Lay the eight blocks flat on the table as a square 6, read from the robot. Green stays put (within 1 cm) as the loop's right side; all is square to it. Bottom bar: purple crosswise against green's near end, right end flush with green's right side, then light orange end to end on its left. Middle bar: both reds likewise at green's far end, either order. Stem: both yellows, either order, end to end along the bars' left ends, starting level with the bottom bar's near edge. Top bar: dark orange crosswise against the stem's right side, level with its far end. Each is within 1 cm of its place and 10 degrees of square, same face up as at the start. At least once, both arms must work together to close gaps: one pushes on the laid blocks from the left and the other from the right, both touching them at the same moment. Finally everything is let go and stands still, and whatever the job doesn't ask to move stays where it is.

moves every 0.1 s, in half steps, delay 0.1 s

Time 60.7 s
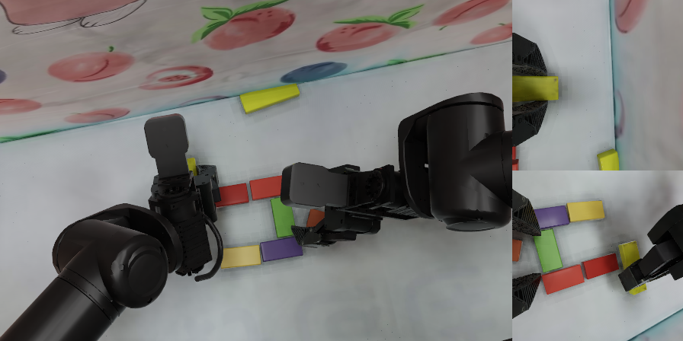C579 R513742283455589505509499600047e603624276 L473747299491589544598500518030e432648212

L496470497
L497484495
L497496495
L495502493
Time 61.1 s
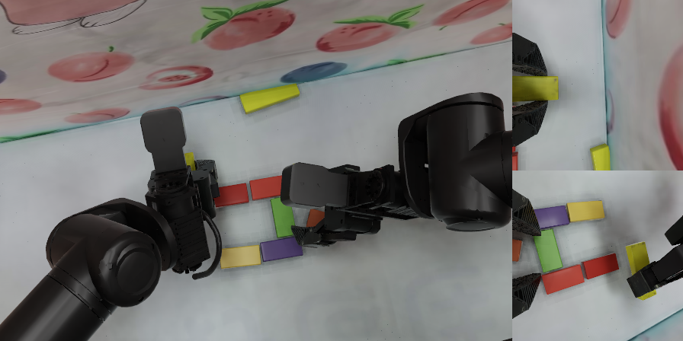C579 R513742283455589505509499600047e603624276 L473742300491589545598500518030e430647211

L497502493
L495504493
L497504493
L497502495
hold
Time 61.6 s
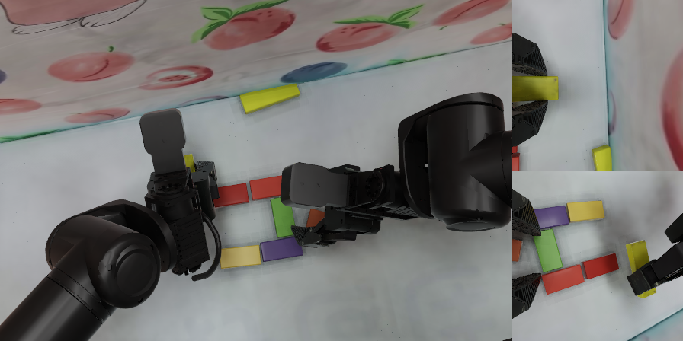C579 R513742283455589505509499600047e603624276 L473743299491589545598500518030e430647211

hold
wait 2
L506500479
L512500457
L517504438
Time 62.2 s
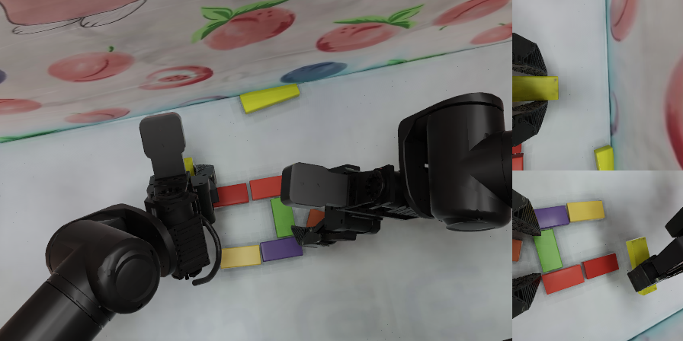C579 R513742283455589505509499600047e603624276 L473742297491589545598501519030e429647209

L521506429
L520506431
L515504450
L511508463
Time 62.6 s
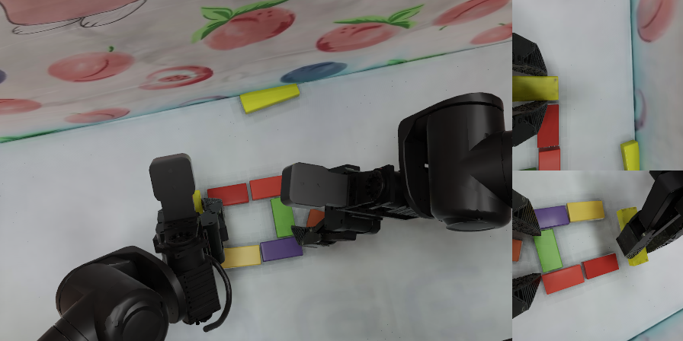C579 R513742283455589505509499600047e603624276 L476743284491589544598501519030e428647201

L510510469
L508508475
L506514489
L500518498
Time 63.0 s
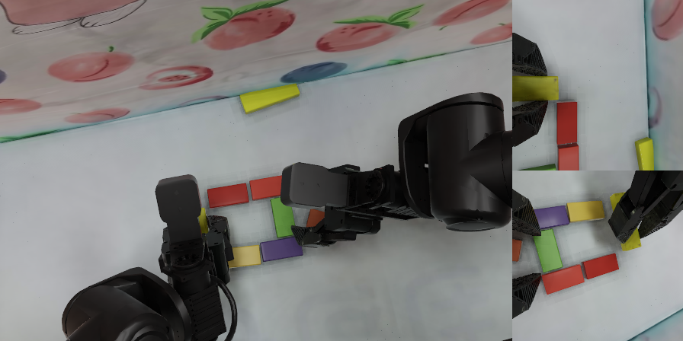C579 R513742283455589505509499600047e603624276 L477745279491589544598501519030e428648198

L504518499
L506514499
L506514501
L506514501
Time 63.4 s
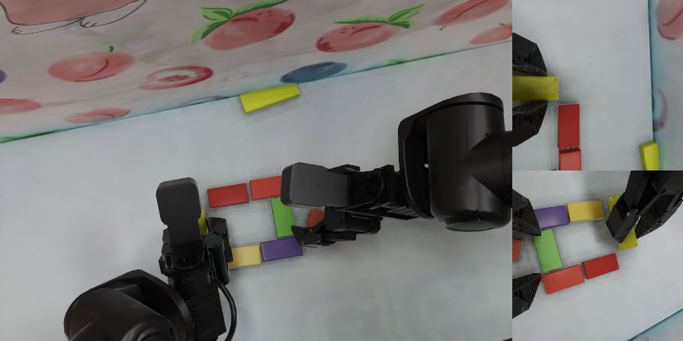C579 R513742283455589505509499600047e603624276 L477748279491589544598501519030e429648198

L508512501
L508512503
L508508503
L508504503e511506496
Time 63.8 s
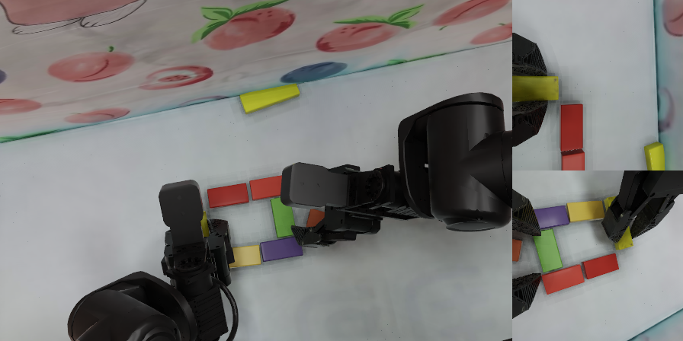C579 R513742283455589505509499600047e603624276 L477751278491589544598501519030e430649198

L507502505e509504495
L506502501
hold
hold
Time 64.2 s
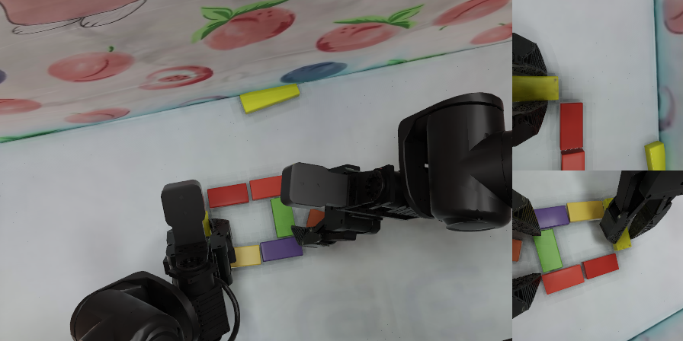C579 R513742283455589505509499600047e603624276 L478751279491589544598501519030e431649198

hold
hold
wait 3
L500500500500502500520
L500500500500502500520
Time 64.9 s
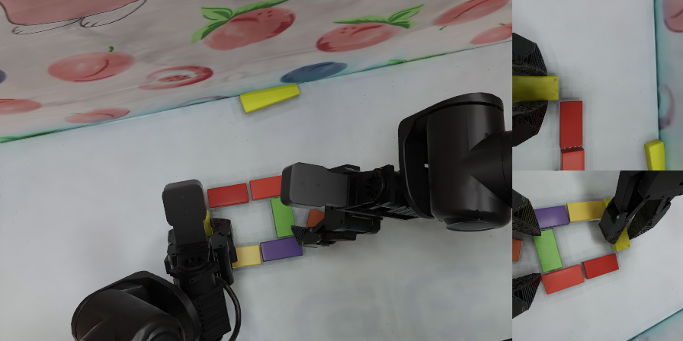C579 R513742283455589505509499600047e603624276 L479751279491589544598500518030e432649198

L498500502500500500518
L498500502500500500508
hold
hold
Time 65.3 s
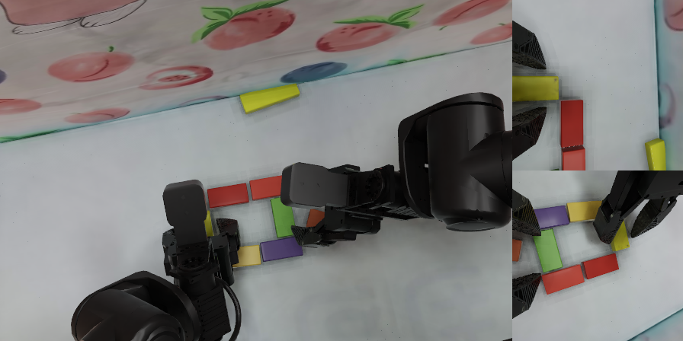C579 R513742283455589505509499600047e603624276 L479751279492589544598500518048e431649198

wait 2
L498496502
L498494502
L500488502
L500482502
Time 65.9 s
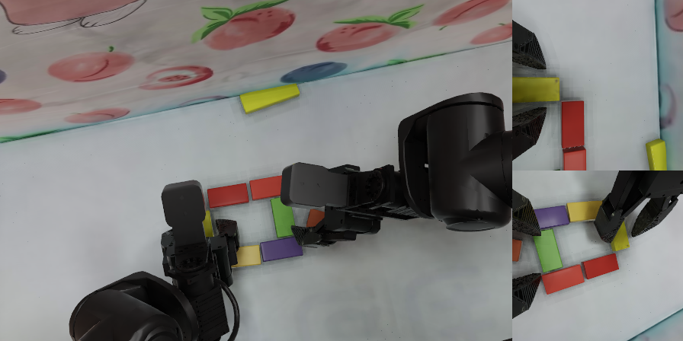C579 R513742283455589505509499600047e603624276 L479750279492589544598500518048e431649198

L500474502
L500468502
L506464511500506500500
L509462518500512500500
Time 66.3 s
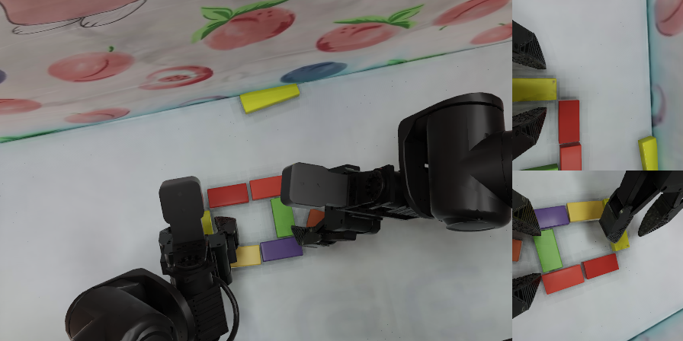C579 R513742283455589505509499600047e603624276 L479745278493590543599500516048e428648199

L515462541502524502500
L522468557501534504500
L527476566503538505500
L527482566503538505500
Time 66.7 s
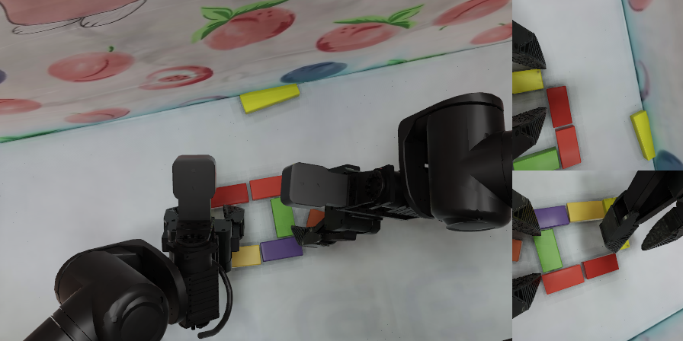C579 R513742283455589505509499600047e603624276 L482740285499590544600502498048e426646205

L527490564503538505496
L529492566505538505500e513492563
L527494564503538505500e515490562
L530494562504538503500
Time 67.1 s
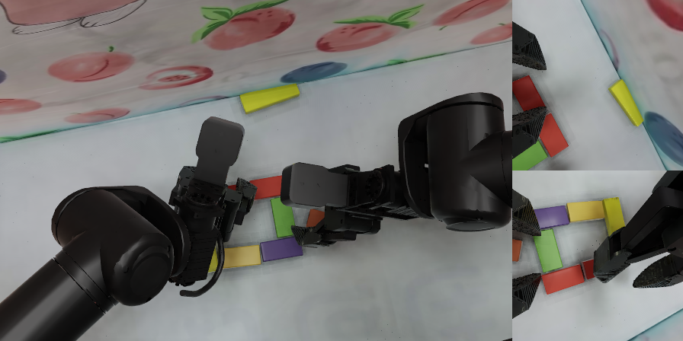C579 R513742283455589505509499600047e603624276 L488739296509590544595505470046e427644218

L525492563505538505500
L526494561503538505500
L528492562503538505500
L525492563505538505500
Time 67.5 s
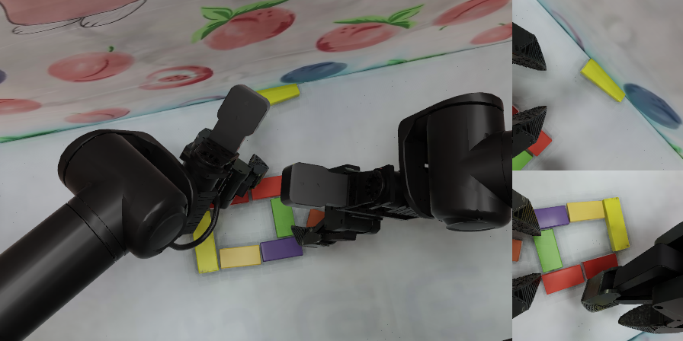C579 R513742283455589505509499600047e603624276 L494739309521589540581507442045e431639232

L528494562505538505500
L528494562505538505500
L526498559506536503500
L519502552506530503500
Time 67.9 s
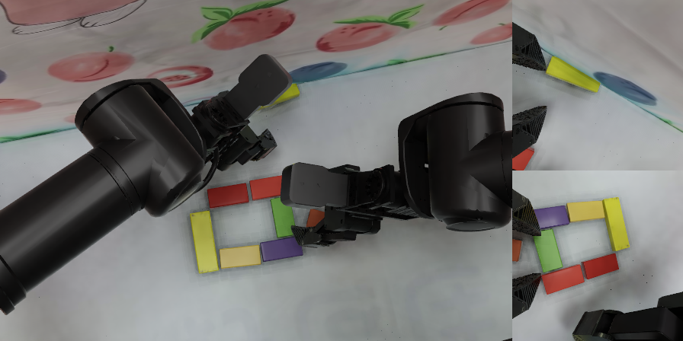C579 R513742283455589505509499600047e603624276 L500739318529589536564510424045e435635243

L511504539505522505500
L513504531504518503500
L514504527502516500500
L510504524502514502500
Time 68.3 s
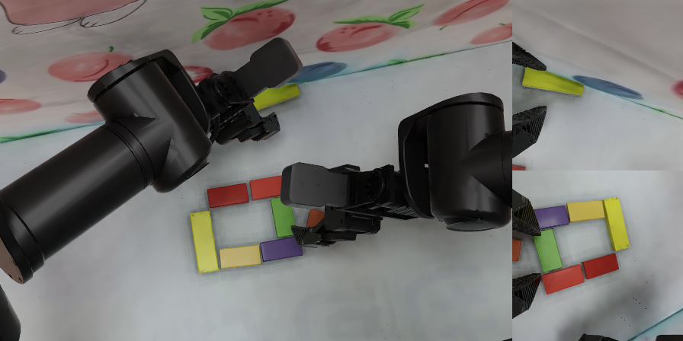C579 R513742283455589505509499600047e603624276 L503740325533588533551512415045e441632249

L509502520504510503500
L509502516504510501500
L506502511502508500500
L506502513502506500500
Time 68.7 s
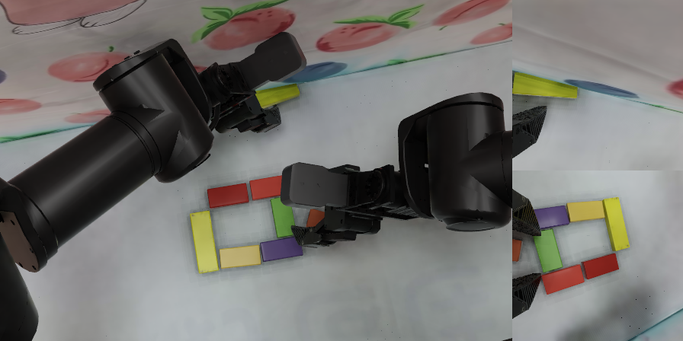C579 R513742283455589505509499600047e603624276 L504742328535588531545513412045e445631251

L510502514502508500500
L508504512502506500500
L506500509
L506498503
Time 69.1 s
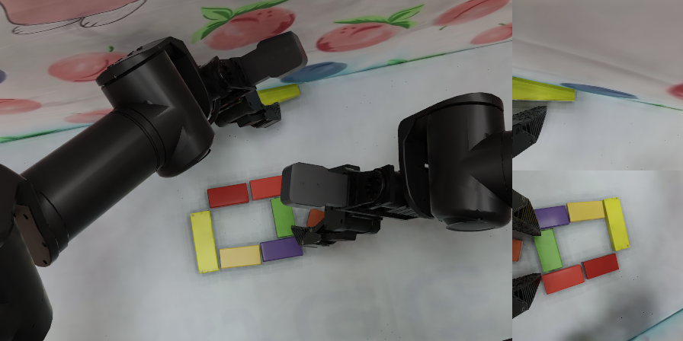C579 R513742283455589505509499600047e603624276 L504743330536588530542514410045e448631252

L506498501
L506498501
L504498503
L504498503
L504498501
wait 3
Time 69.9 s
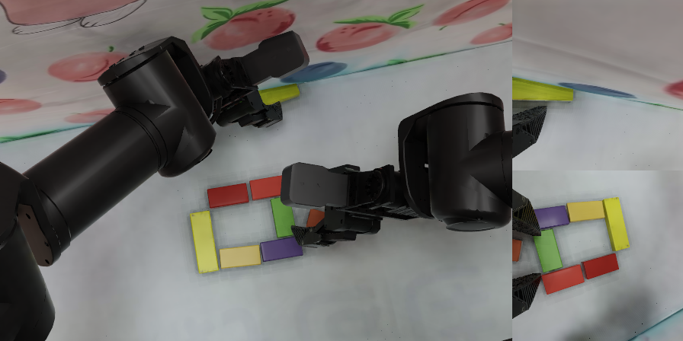C579 R513742283455589505509499600047e603624276 L505742330536588530541514410045e449632252

hold
L500508502
L500518502
L501528496
L500536488
L500536486
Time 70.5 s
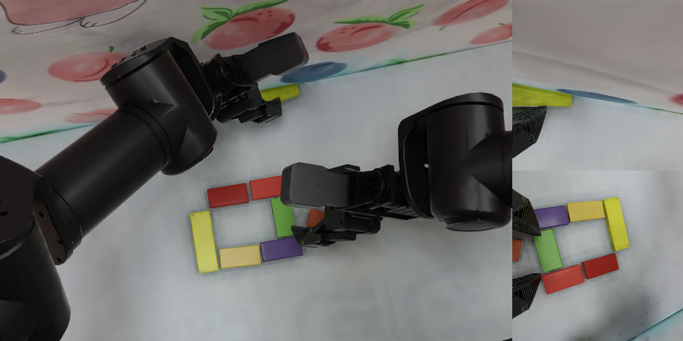C579 R513742283455589505509499600047e603624276 L505745332536588532541516410045e453632252

L500532488
L500524488
L500520488
L500514490496500499460
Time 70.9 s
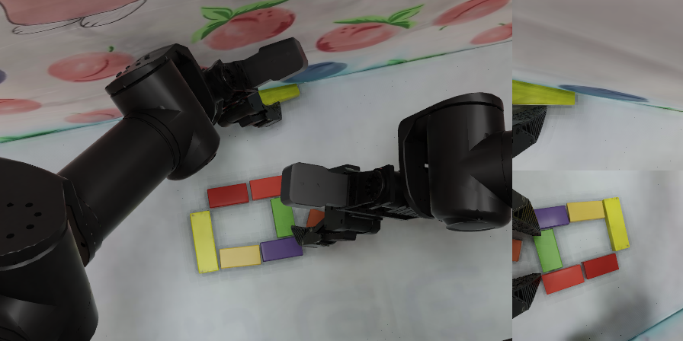C579 R513742283455589505509499600047e603624276 L505749332536588532541516410045e457634252

L502510488496500499460
L502508490498500500465
L500508490498500500471
L502508490498500500471
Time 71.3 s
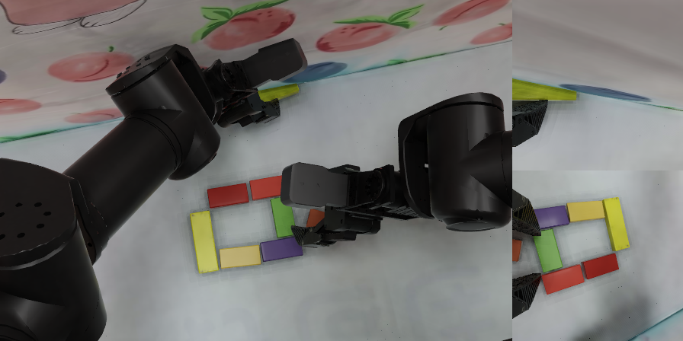C579 R513742283455589505509499600047e603624276 L505749332536588531541515410030e458634252

L502508490498500500471
L500500490
L500492490
L499480496496502499490
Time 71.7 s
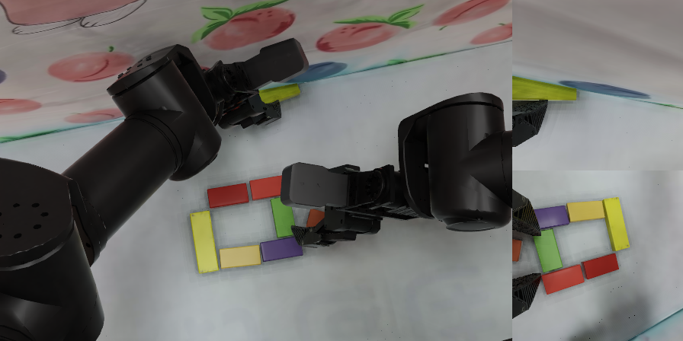C579 R513742283455589505509499600047e603624276 L505749330536588530541514410030e457634252

L497468504496504497490
L496460511496504497490
L494462509496502499490
L498474512
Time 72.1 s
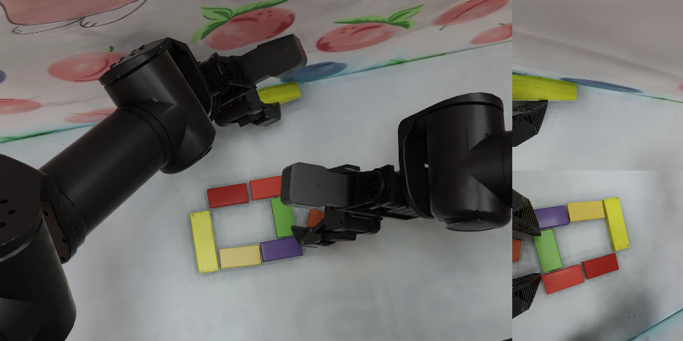C579 R513742283455589505509499600047e603624276 L505745329538589525539510408030e452632253

L498486510
L497494508
L497494508
L497494508
L497494508
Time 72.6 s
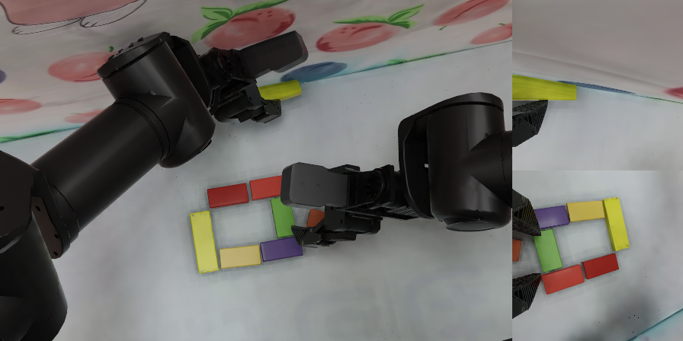C579 R513742283455589505509499600047e603624276 L505743329538589525538509408030e451631254

L497496504
hold
hold
hold
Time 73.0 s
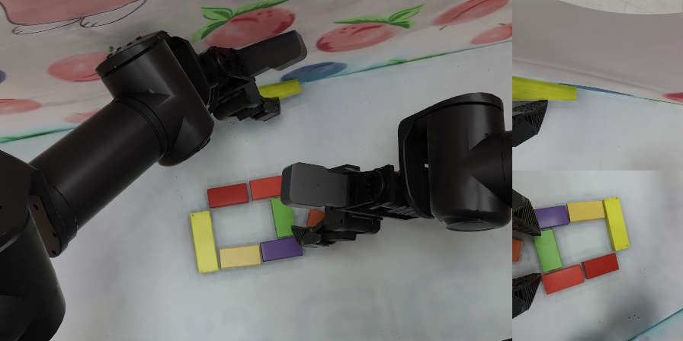C579 R513742283455589505509499600047e604624276 L505742330538589525538509408030e450630254

hold
R528496491500508500500 L496498497500496500490
R558492484500516500500 L493498495500492500490
R571494480498518500500 L493498493500490498490
R569506480498518500500 L487496479498480498490
R569516478500518500500 L478498464498468500490
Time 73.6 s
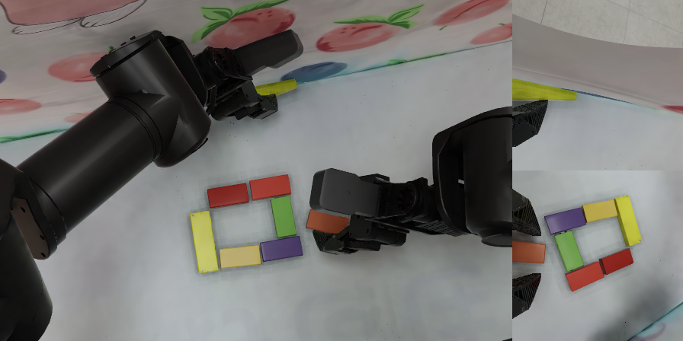C579 R523741281455589510519499598047e611622272 L503741330536589529545510411030e447631252

R546514482498512500500 L479500456498466500490
R521508487 L484500454498466498490
L481504456498464498490
L479506456496464497490
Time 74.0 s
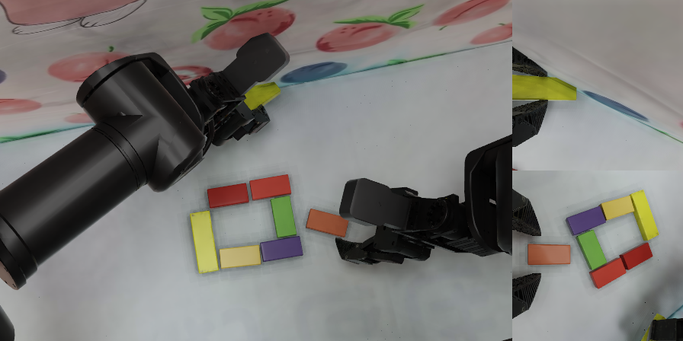C579 R531743278456589512526499597047e617622268 L496739323526589538569511428030e438634245

L480508454496464497490
L477508455498464498490
L478508453498464498490
L477508455498464498490e499538437
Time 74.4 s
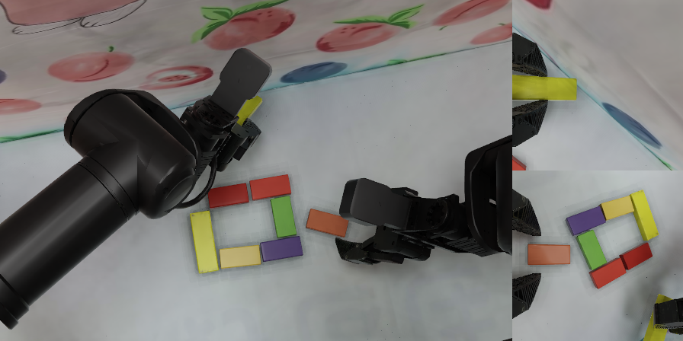C579 R531743278456589512526499597047e617622268 L491739318516589543584511447030e435639236

L479508456498464498490e505538436
L478510453496464497490
L478510453496464497490
L475510457498464498490
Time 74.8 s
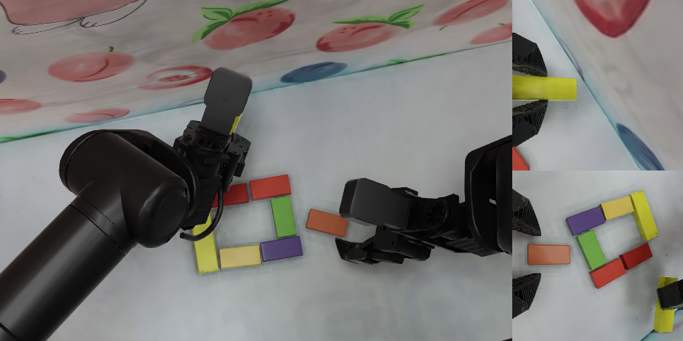C579 R531743278456589512526499597047e617622268 L485739311503588546596511474030e435646224

L478510453498464498490
L476510453498464498490
L478510453496464497490
L478512453496462497490
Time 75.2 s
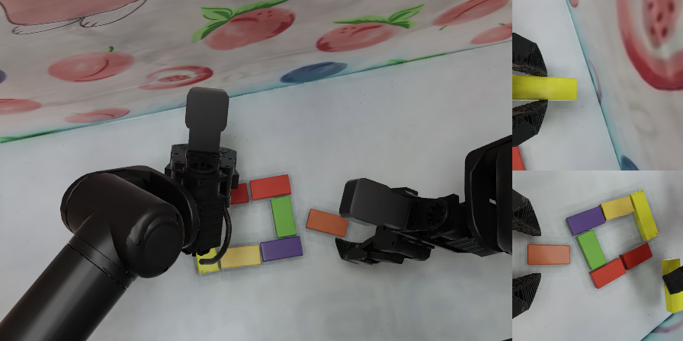C579 R531743278456589512526499597047e617622268 L479739305493588546599510496030e436649216

L485514459498466498490e530522448
L487518459498470498490e531520453
L493522468498478498490
L496526477498488500490
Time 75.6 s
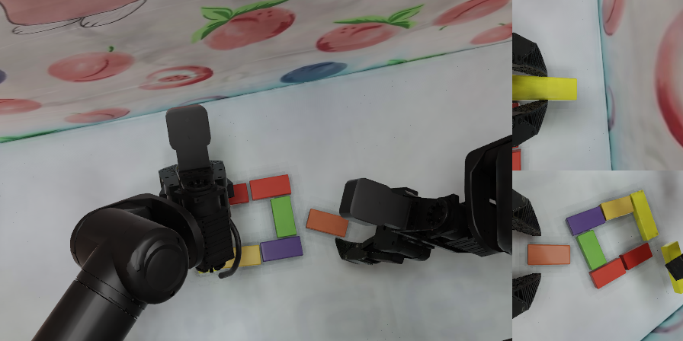C579 R531743278456589512526499597047e617622268 L475741299483588544598509519030e440652208

L501530484498494500490
L502530488
L506522489
L506518489
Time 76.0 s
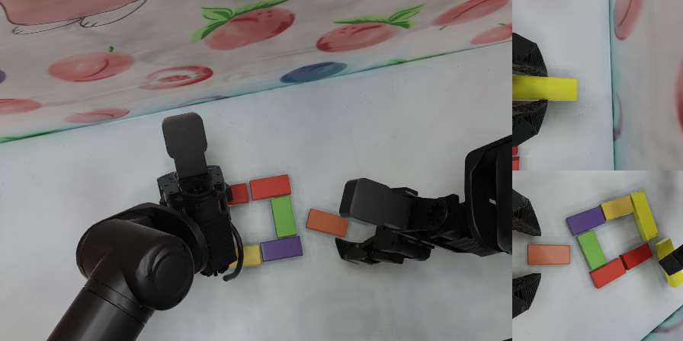C579 R530743278456589512526500597047e617622268 L474745298481588543597509524030e442653206

L508518491
L508518491
L510516490
L512516490
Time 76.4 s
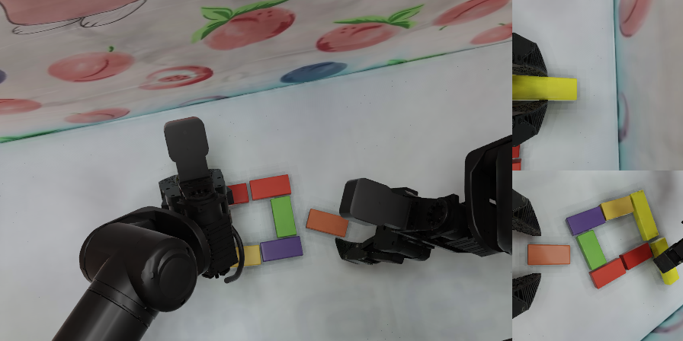C579 R530743278456589512526500597047e617622268 L474748297481589542597509524030e443654206

L512514490
L510512490
L508508491
L508508489
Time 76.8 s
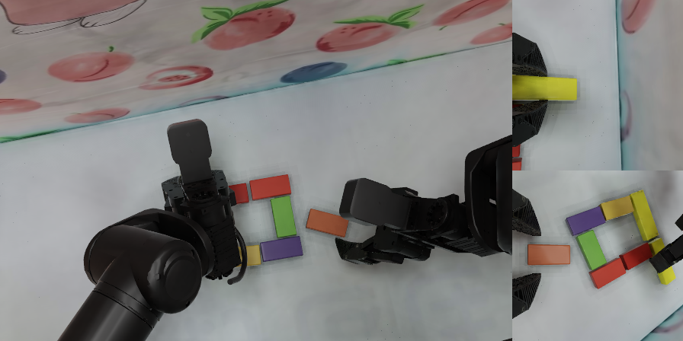C579 R530743278456589512526500597047e617622268 L475749297481588543597509524030e444654206

L508506489
L508506489
L508506489
L506508489
L506506489
L506506491
L506506491
R498510500 L506506487498502500490
R498520500 L509506483498504500490
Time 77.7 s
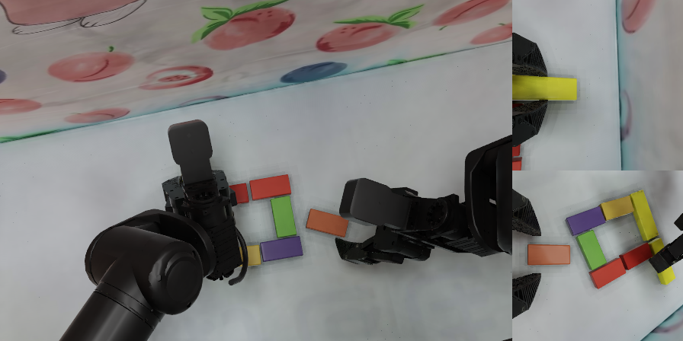C579 R530743278456589512526500597047e617622268 L475749297481588543597509524030e444654206

R498526500 L507506485
R498528498 L500506488
R500528498 L500506490498502500514
R501526496 L500506490498502500512
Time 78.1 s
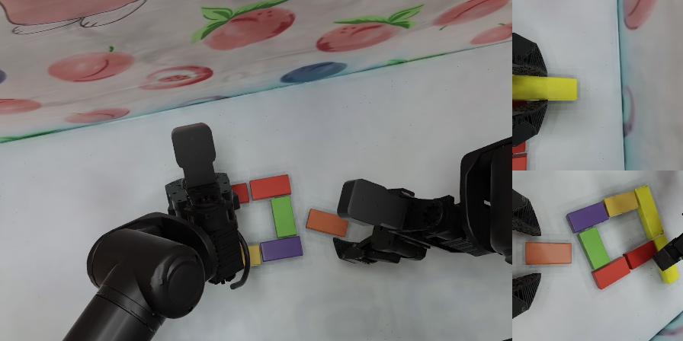C579 R530747279456589513527500596047e615624268 L476749296482588543597509522030e444654206

R501518496 L497504491498500500510
R499512496 L494496499
R498508498500498498460 L496488501
R500504498500498498460 L498482502
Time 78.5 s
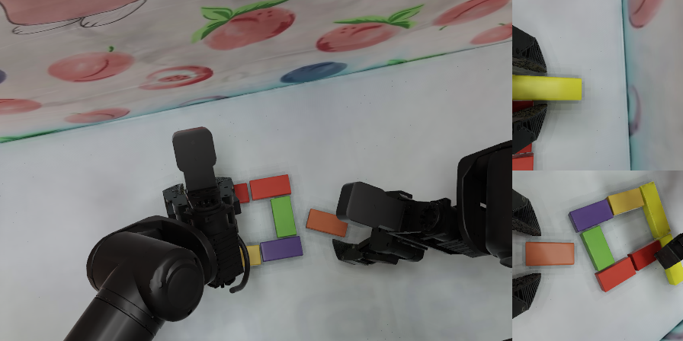C579 R530750278456589512526500596043e613626267 L477750294482589542597509522040e444654205

R500502500500498500462 L497474504
R500502500502500500471 L495468503e484494501
R502502502502500500471 L496470501502506500511
R502502498500498500471 L498474502502514500511
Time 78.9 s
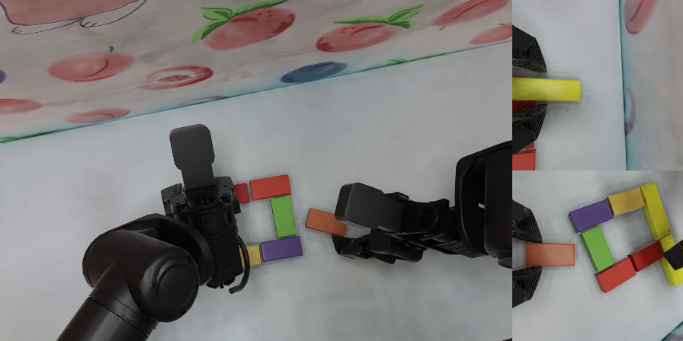C579 R530751278456589513526499597029e613626267 L476745293483589542597509521043e440653204

R502494500 L498478502504526499520
R502488500 L496480499506536499515
R500476502 L491484494506538499521
R499470504 L494486497504534499515
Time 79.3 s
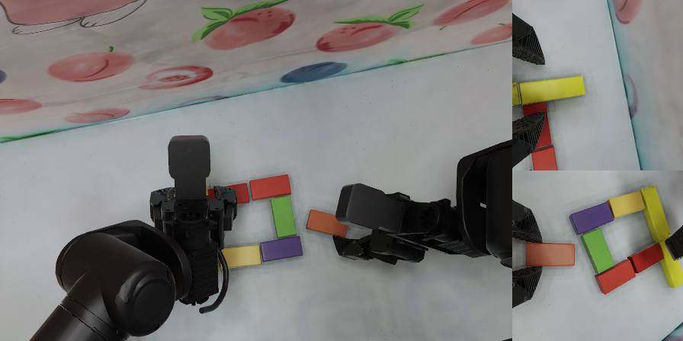C579 R530749278456589512525500597029e614625268 L477743291493589546600507501061e433650203

R499476506 L494490501504522501510
R497480506 L497490506504520499515
R497480504 L500492502504522499513
R497480506 L491492503504520501510
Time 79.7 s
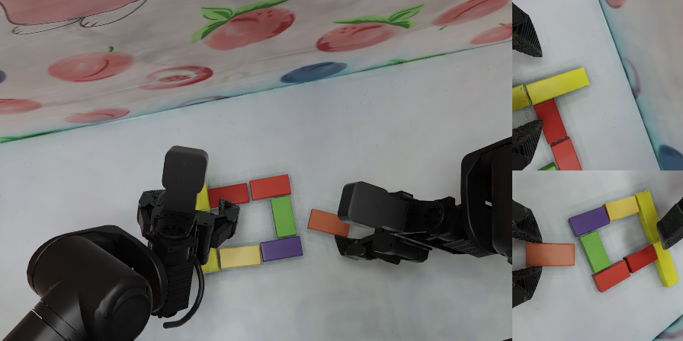C579 R531745278456589512525500597029e616623268 L477742289503588547598506483078e425646203

R499484506 L497494504502518498500
R499490506 L495494503504522499500
R499494504 L496496499504528499500
R497496504 L494496499504522499500
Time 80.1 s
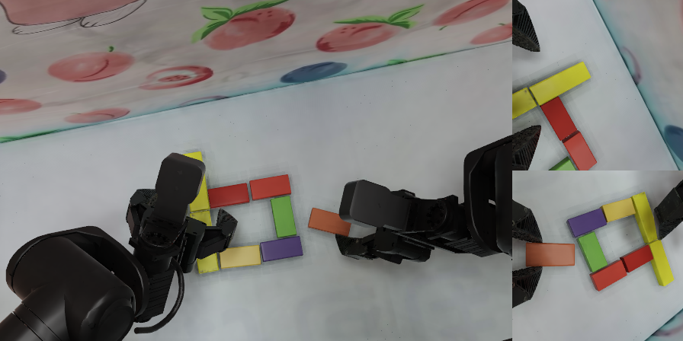C579 R531743278456589512525500597029e617622268 L476742287512587547595504468085e420642204

R497498504 L495494507504514501500
R497498504 L499494508502506500500
R497498506 L498492510
R497498504 L498492510
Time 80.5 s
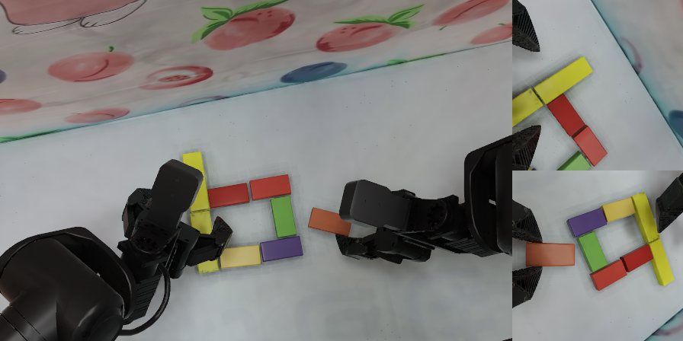C579 R531743278456589512525500597029e617622268 L476743286516587547592504460085e417640204

L498492512
L498494512
L499496508
L499496504
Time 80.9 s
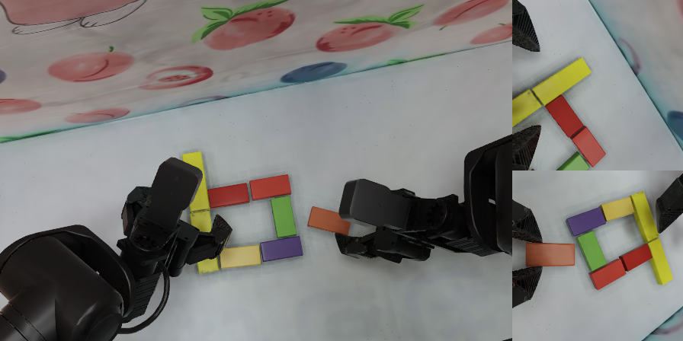C579 R530743278456589512525499597029e617622269 L476742287516587547592505460085e417640205

hold
hold
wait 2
R486498510500496500490 L498500498500506500500
R472496519500492500490 L499500496500512498500
